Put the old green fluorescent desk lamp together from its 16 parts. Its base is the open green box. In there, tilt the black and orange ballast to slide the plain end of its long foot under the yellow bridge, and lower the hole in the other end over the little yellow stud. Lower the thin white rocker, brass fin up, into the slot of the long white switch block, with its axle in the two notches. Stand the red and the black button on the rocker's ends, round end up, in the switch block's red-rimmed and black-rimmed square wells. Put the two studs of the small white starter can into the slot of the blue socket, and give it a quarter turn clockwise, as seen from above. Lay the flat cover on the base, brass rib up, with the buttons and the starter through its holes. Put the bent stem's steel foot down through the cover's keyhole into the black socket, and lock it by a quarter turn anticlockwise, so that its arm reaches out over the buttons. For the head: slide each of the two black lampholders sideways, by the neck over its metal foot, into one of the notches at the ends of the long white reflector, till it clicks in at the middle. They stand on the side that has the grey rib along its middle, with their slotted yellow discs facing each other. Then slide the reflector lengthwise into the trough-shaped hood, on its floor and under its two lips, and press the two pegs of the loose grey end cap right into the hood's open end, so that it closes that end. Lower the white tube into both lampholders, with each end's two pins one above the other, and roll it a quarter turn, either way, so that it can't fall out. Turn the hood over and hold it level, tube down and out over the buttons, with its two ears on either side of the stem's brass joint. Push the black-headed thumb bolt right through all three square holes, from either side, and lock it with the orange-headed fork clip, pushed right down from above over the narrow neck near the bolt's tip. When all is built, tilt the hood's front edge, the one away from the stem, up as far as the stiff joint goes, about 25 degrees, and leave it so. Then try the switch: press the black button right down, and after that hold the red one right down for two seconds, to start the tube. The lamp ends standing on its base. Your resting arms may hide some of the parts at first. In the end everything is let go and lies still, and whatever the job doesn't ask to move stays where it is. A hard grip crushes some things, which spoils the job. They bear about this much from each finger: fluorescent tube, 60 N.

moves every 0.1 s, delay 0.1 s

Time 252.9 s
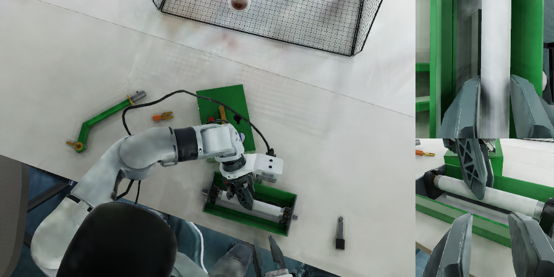C575 R528708256480515597598500520027e539667188 L525717273535572440479443420020e471666287

L497504503
L498503503
L498503502
L498503502
L498502501
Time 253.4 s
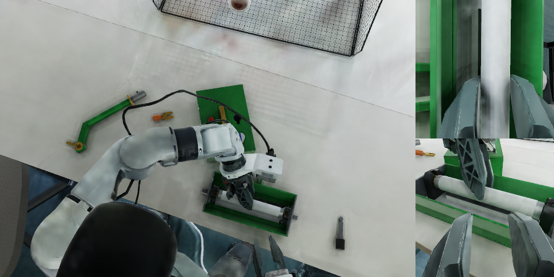C575 R528708256480515597598500520027e539667188 L525717273535571440479443421020e471666287

L499502501
L499502501
L499502501
hold
L500500500501500500514
L501500501500500499509
L501500501500500499505
L504497500
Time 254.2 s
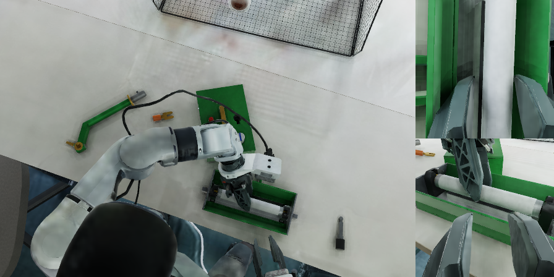C575 R528708256480515597598500520027e539667188 L524719273534573441481444420027e471666287

L504497499
L503497499
L503494500
L502490502
L500486505
L499482506
